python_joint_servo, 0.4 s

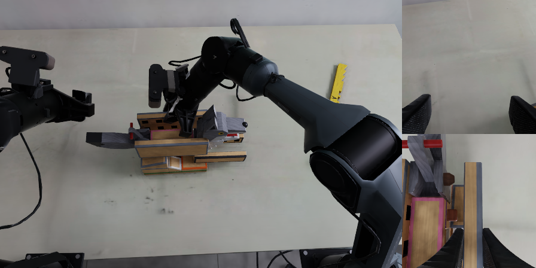R joints 36 120 -97 29 60 -69, 331 52 145, -3 49 -87, 100 5 -1, 16. L joints -10 70 -47 -1 31 1, 324 243 234, 68 -12 -72, -18 -98 -1, 74. Camera 4 0 717, 44 -3 -90, -2 -100 2
right.servo_j([0.628, 2.094, -1.693, 0.512, 1.041, -1.198])
right.gripper.move(0.016)
left.servo_j([-0.170, 1.217, -0.825, -0.012, 0.535, 0.014])
left.gripper.move(0.074)

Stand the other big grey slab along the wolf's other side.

right.servo_j([0.636, 2.092, -1.655, 0.526, 0.997, -1.220])
right.gripper.move(0.000)
